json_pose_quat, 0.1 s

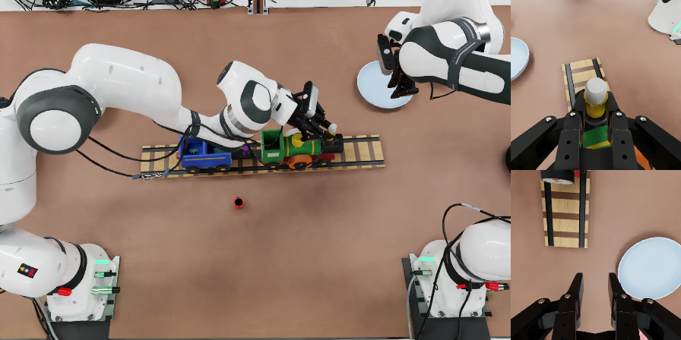R 444 -362 243, 0 -1 -100, 100 10 0, 31. L 359 -191 164, -17 -80 -57, -98 21 0, 26. Camera -94 16 1035, 36 1 -93, -1 -100 -1
{"right": {"position": [0.444, -0.362, 0.243], "rotation": [0.004, 0.671, 0.741, -0.001], "gripper": 0.031}, "left": {"position": [0.359, -0.191, 0.164], "rotation": [0.358, 0.558, -0.689, 0.293], "gripper": 0.026}}

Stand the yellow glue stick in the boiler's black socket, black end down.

{"left": {"position": [0.360, -0.193, 0.162], "rotation": [0.360, 0.558, -0.688, 0.293], "gripper": 0.000}}
